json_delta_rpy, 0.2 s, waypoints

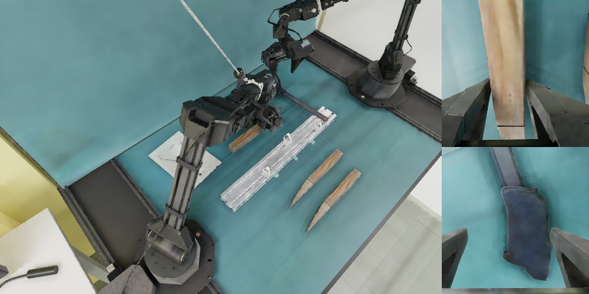R 241 -201 89, -21 0 -98, 34 94 -7, 65. L 154 8 30, 1 0 -100, 100 -1 1, 26. Camera -211 496 792, 42 -37 -83, -66 -75 0

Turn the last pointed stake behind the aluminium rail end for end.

{"right": {"position": {"x": 16.9, "y": 2.6, "z": -5.0}, "rotation": {"roll": 1.1, "pitch": 0.4, "yaw": 2.0}, "grip": 1.00}, "left": {"position": {"x": 3.1, "y": 4.8, "z": -9.2}, "rotation": {"roll": 0.9, "pitch": 0.4, "yaw": 0.8}, "grip": 0.00}}
